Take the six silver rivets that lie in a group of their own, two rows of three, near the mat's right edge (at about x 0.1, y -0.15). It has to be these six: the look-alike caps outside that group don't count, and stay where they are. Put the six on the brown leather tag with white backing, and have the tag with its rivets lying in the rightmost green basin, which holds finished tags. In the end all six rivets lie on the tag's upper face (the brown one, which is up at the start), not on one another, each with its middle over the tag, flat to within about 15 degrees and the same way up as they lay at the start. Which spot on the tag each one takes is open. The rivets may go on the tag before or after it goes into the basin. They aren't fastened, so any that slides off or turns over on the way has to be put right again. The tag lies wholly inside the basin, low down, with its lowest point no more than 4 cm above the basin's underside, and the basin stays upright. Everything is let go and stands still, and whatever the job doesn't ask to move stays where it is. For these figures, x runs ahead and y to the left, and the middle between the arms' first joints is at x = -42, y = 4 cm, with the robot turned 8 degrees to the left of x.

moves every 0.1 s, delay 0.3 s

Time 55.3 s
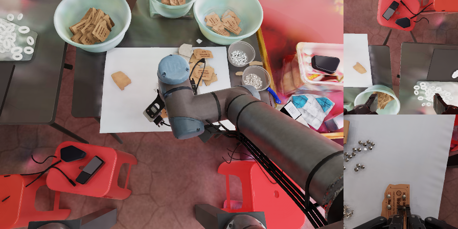C571 R504687316500600500519500402006 L392591298496589545400499494087

R500505499
R500505499
R500505499
R500505500
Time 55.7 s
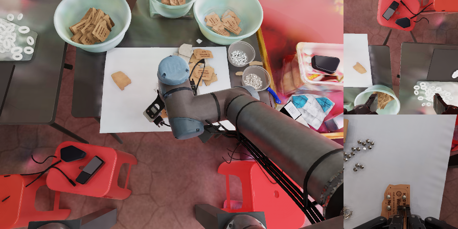C571 R504688316500600500519500402006 L392591298496589545400499494087

R500504500
R500503500
R500502500
hold
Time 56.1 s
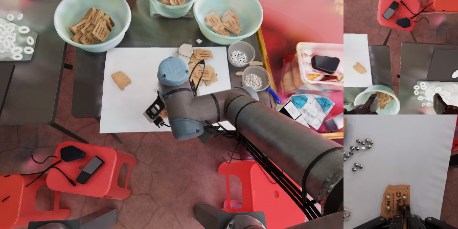C571 R504689316500600500519500402006 L392591298496589545400499494087

hold
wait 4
R500500500500500500514
R500500500500500500510
R500500500500500500510
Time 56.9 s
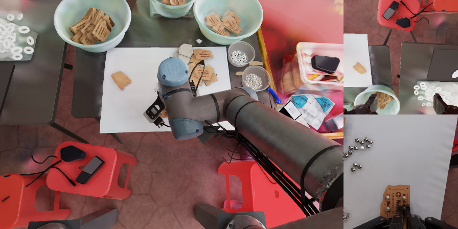C571 R504689316500600500518500402006 L392591298496589545400499494087

R500500500500500500510
R500494500
R500488500
R500482500
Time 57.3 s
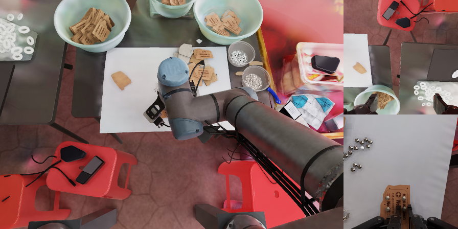C571 R504689316500600500518500402017 L392591298496589545400499494087

R500477501
R500481501
R500487501
R500492501
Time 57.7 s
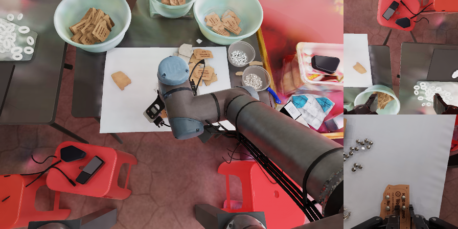C571 R504687316500600500518500402016 L392591298496589545400499494087

R500495500
R500497500
R500498500
hold
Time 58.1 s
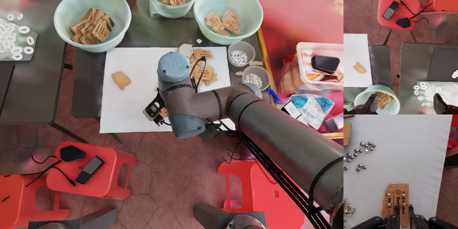C571 R504684316500600500518500402016 L392591298496589545400499494087

hold
hold
hold
hold
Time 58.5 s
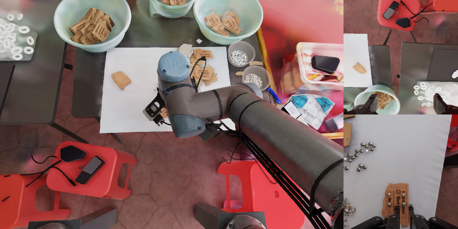C571 R504683316500600500517500401016 L392591298496589545400499494087

R510500506500505500500
R535500520500520500500
R571500536500540500500
R608500548500560500500
R594500540500552500500
R610501538500559500500
R610501530500558500500
R598501523499551500500
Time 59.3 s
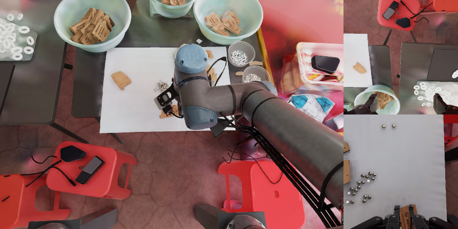C571 R521683325500600500484500401016 L392591298496589545400499494087

R573501515499538500500
R546501508499524500500
R525501504500513500500
R512502501500506500500
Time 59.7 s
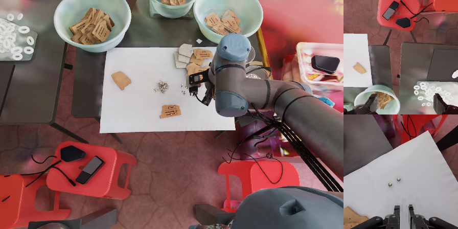C571 R546683331500600500443500418016 L392591298496589545400499494087

R505502500
R502502500
hold
R498501499
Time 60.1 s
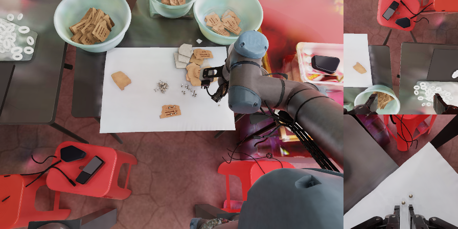C571 R552683332500600500434500425016 L392591298496589545400499494087

R498500499
R498500499
R498500500
hold
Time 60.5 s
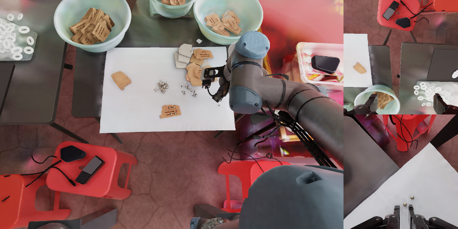C571 R552683332500600500434500425016 L392591298496589545400499494087

hold
hold
hold
hold
hold
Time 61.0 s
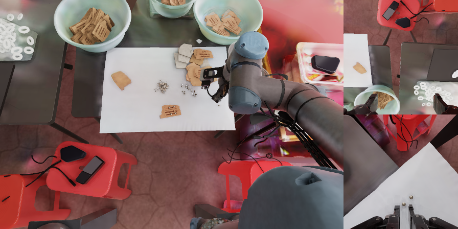C571 R552683332500600500435500424016 L392591298496589545400499494087

R501502500
R500504500
R500506500
R500508499
R500509498
R500509498
R500508498
R500506498
R500506499
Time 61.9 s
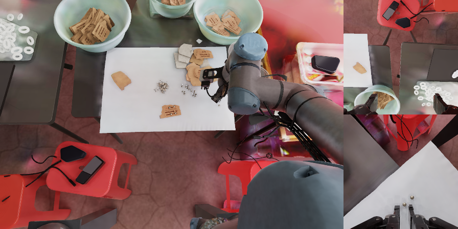C571 R552685332500600500434500424016 L392591298496589545400499494087

R500505499
R500505499
R500505499
R500505499
